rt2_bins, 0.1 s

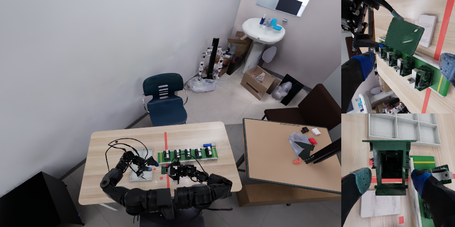R 232 -6 160, 28 73 -62, 94 -8 33, 50. L 244 88 206, -24 -79 -57, -4 59 -80, 80. Camera -148 -29 1396, 57 -1 -82, -7 -100 -3

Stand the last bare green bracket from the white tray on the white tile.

0 128 124 123 125 140 102 231 127 132 126 128 142 145 36
